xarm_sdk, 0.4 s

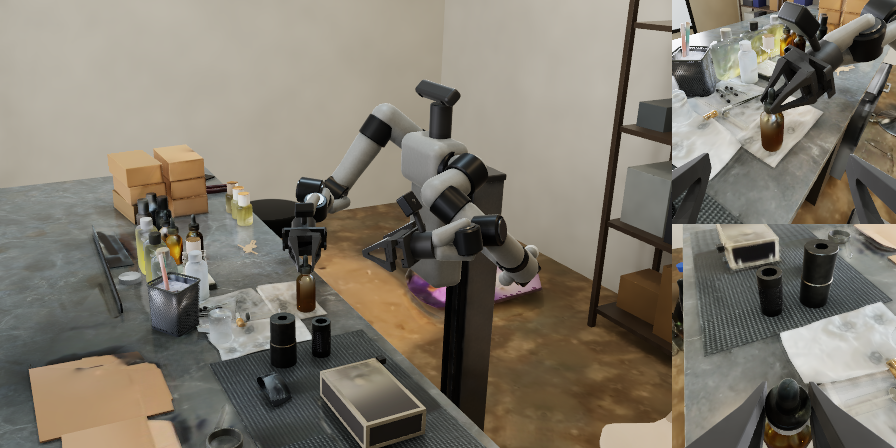R 515 276 109, 28 86 -43, 95 -31 0, 27. L 400 409 189, 59 -78 -22, -80 -60 0, 88. Base. Camera 1010 1698 758, -35 -87 -34, -93 37 0
right.set_servo_cartesian([514.7, 276.3, 109.1, -179.7, -64.8, 71.6])
right.set_gripper_position(255)
left.set_servo_cartesian([399.9, 408.5, 189.1, -180.0, -77.0, -53.1])
left.set_gripper_position(835)
base.move(0.0, 0.0, 0.0)

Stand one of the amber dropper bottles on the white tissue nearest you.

right.set_servo_cartesian([513.5, 276.9, 107.0, -179.5, -64.8, 71.5])
right.set_gripper_position(445)
left.set_gripper_position(850)
